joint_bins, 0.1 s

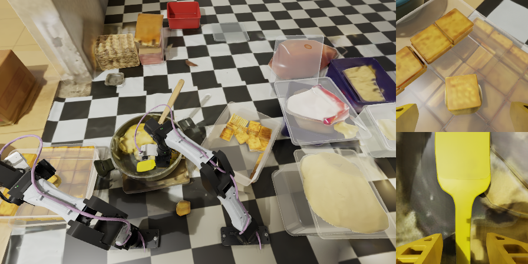R joints 45 128 118 -72 -11 -48, 307 124 111, -4 23 -97, 100 8 -2, 38. L joints 66 80 72 -37 14 14, 198 568 240, 51 52 -68, 72 -70 0, 76. Camera -108 -17 967, 55 -3 -83, -3 -100 1

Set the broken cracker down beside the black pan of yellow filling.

128 129 127 130 128 129 98 128 128 128 128 128 128 207
